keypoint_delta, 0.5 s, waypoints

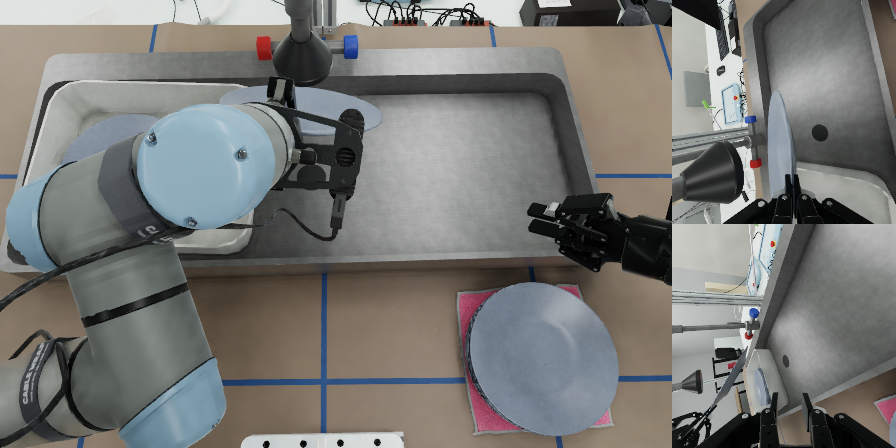R 300 577 228, -72 51 48, 35 85 -38, 32. L -54 487 314, 8 79 60, -12 61 -78, 4. Camera 801, 1 94 35, 100 -2 0

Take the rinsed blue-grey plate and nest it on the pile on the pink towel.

R394473556522480535501475533 L502497502504498501503503494
